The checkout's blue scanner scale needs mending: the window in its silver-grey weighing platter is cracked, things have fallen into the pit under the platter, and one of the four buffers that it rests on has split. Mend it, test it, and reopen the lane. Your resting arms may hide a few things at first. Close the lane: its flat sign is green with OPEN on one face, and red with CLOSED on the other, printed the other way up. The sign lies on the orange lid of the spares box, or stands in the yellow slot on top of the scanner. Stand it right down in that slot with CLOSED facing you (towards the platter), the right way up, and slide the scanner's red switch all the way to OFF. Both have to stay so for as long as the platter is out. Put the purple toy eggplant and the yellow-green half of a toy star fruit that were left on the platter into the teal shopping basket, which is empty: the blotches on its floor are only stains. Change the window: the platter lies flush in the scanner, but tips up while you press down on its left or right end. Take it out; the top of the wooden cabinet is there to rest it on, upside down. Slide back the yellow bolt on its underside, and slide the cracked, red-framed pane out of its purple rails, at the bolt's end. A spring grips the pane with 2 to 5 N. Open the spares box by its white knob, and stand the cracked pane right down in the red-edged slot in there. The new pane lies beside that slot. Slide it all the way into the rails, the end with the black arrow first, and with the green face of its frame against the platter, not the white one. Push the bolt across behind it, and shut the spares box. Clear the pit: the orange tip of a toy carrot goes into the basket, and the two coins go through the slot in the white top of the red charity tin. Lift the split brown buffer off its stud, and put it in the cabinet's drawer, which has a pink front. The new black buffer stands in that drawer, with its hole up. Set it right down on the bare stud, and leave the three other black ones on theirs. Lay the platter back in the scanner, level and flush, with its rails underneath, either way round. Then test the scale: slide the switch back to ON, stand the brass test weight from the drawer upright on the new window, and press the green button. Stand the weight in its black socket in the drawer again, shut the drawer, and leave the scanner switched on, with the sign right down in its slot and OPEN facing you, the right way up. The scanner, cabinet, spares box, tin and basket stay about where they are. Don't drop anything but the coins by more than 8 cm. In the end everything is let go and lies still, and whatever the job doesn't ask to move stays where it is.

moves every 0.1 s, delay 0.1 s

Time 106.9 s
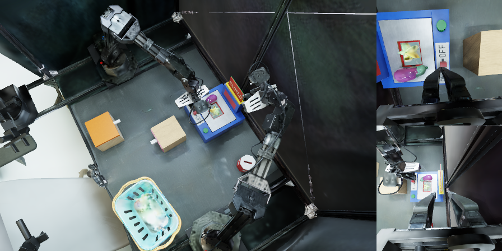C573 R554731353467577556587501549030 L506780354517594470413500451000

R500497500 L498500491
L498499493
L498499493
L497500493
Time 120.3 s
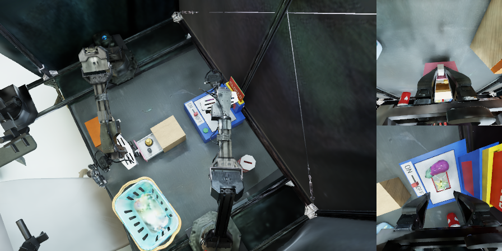C573 R527766352500599516597497523060 L441785308518598512448499585016

L490499496
L490499496
L490499496499502500521
L492500497499502500521
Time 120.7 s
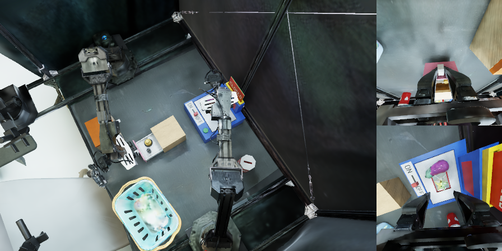C573 R527766352500599516597497523060 L439785307518598512448499586019

L496499498499501500516
L501499501
L504499502
L504499502
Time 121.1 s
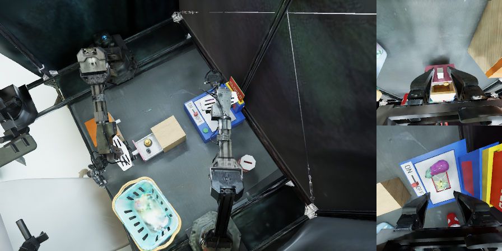C573 R527766352500599516597497523060 L437785306517598511450499586035

L504499502
L503499502
L503499502
L502499501
L502499500
L502498500
hold
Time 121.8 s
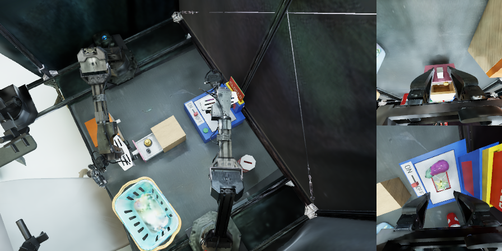C573 R527766352500599516597497523060 L438786307517598511449499586035

hold
L499498499
L499498499
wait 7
R500505500
R499509501
R499517501
R499523500
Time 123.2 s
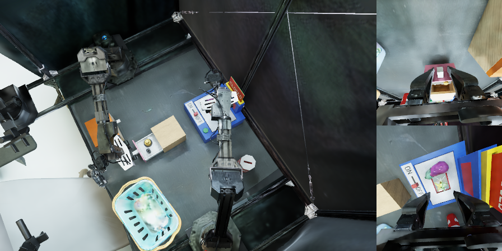C573 R528767353500598518597496522060 L438785307517598511449499586035

R498523499
R497521499
R497518499
R498517498
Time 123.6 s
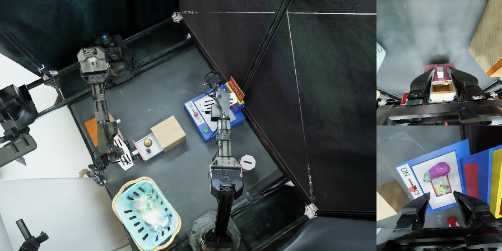C573 R527772354500598518597496522060 L438785307517598511449499586035

R498516498
R499513498
R499513498
R499514498
